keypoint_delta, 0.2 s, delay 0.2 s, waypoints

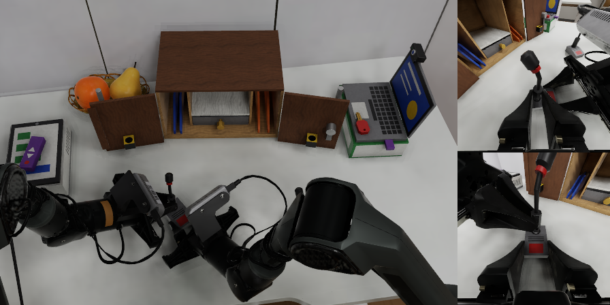R -90 852 418, -57 47 68, 77 1 64, 40. L -119 818 438, 72 53 45, 52 0 -85, 15. Camera 869, 0 83 56, 100 0 0

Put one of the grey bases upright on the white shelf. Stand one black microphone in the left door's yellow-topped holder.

R500499499532499526471499475 L504458500477488550488487520
